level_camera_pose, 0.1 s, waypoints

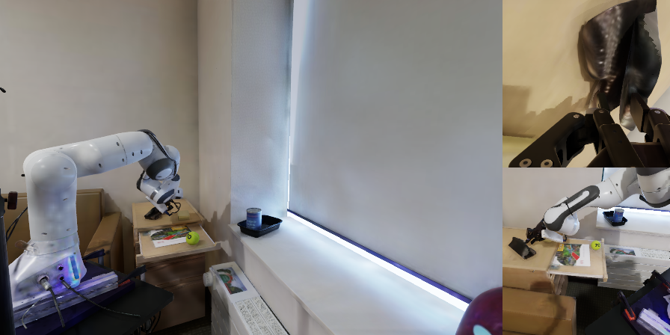R -550 464 1517, -42 70 59, -76 -62 20, 30. Camera 524, 0 13 99, 100 -2 0
R362616629458570559424438520030

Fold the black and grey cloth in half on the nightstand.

R363616629459570558424439520030
